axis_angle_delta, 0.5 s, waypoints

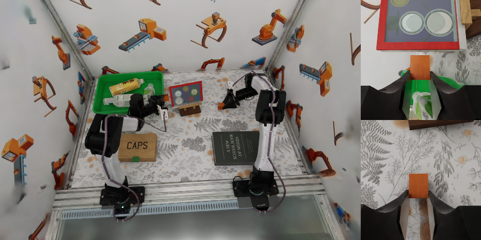R 454 -233 37, 1 87 -50, 100 0 2, 25. L 463 103 113, 57 -79 -22, -45 -8 -89, 25. Camera -193 27 950, 52 -1 -85, -5 -100 -2

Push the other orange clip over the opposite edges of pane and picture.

right position: 4.8 3.6 8.7; rotation: 0.00 -0.99 0.11 41.6; gripper: 0.0
left position: 0.0 0.0 0.0; gripper: 0.0
